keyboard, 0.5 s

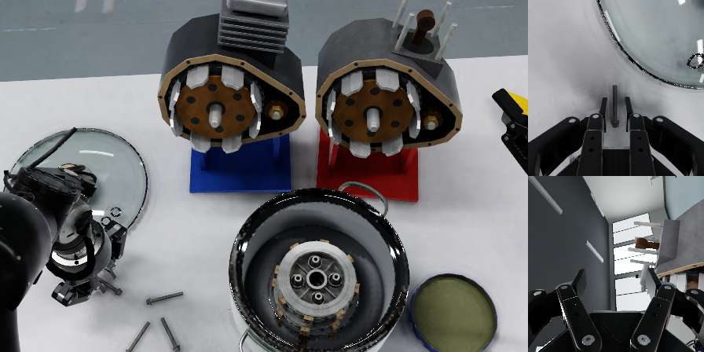R 295 571 426, -57 -17 80, -33 94 -3, 70. L -241 886 287, -1 100 0, 54 0 84, 23. Camera 902, 0 89 46, 100 0 0

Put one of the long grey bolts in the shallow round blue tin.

R> a30 r26 s59 k3 q10 j2 x11 L> f1 x23
